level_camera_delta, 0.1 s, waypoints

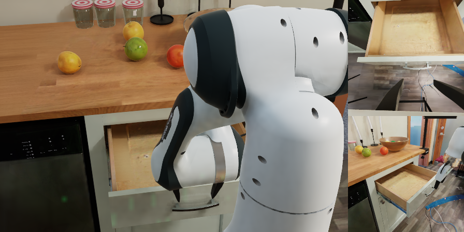R 57 802 814, -4 98 20, 99 1 16, 80. Camera 758, 0 57 82, 100 0 0

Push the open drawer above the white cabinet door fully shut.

R510540530507501500500
